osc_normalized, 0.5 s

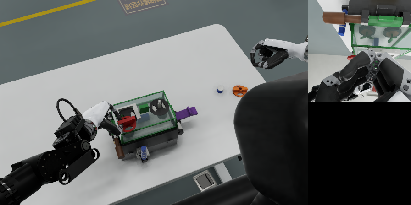R 438 -354 243, 15 95 -27, 99 -16 -1, 0, tips -66 121 182, -75 151 201, -73 119 151, -92 124 140, -112 129 130. L 428 82 194, -13 -80 -58, 99 -10 -8, 10, tips 49 120 184, 52 168 194, 53 126 143, 74 131 135, 94 134 126. Camera -26 173 968, 51 -22 -83, -39 -92 0

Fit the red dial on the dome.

[0.000, 0.000, 0.000, 0.000, 0.000, 0.000, 1.00, 0.000, 0.000, 0.000, 0.000, 0.000, 0.000, 0.000, 0.000, 0.000, 0.000, 0.000, 0.000, 0.000, 0.000, 0.000, -0.037, -0.051, -0.015, 0.000, -0.002, -0.063, 1.00, 0.000, 0.000, 0.000, 0.000, 0.000, 0.000, 0.000, 0.000, 0.000, 0.000, 0.000, 0.000, 0.000, 0.000, 0.000]
